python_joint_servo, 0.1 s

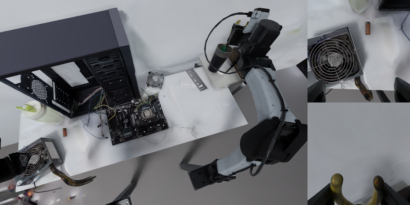R joints -28 106 94 0 0 0, 516 -520 335, 87 -45 -21, -46 -89 -1, 52. L joints 40 90 95 -73 17 36, 299 434 251, 46 -1 -89, 0 -100 1, 74. Camera 149 -10 771, 35 -12 -93, -33 -95 0
right.servo_j([-0.482, 1.855, 1.643, 0.000, -0.001, 0.007])
right.gripper.move(0.052)
left.servo_j([0.692, 1.577, 1.661, -1.276, 0.302, 0.630])
left.gripper.move(0.074)

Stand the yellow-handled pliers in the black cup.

right.servo_j([-0.483, 1.927, 1.425, 0.153, -0.003, 0.010])
right.gripper.move(0.038)
